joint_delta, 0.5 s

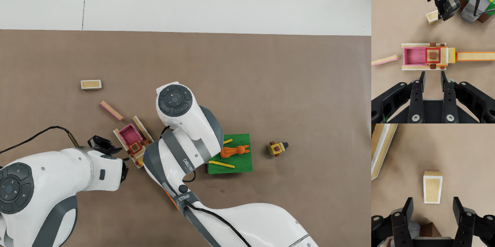R joints 44 33 -12 -86 6 118 -33, 566 5 66, 0 -1 -100, 91 -41 0, 61. L joints -28 -15 0 -136 -11 135 36, 461 169 177, 15 -22 -96, -82 -58 0, 33. Camera 452 1 864, 15 -2 -99, 0 -100 2

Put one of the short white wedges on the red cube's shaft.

R501540503525509519515499 L500505500504500499501501
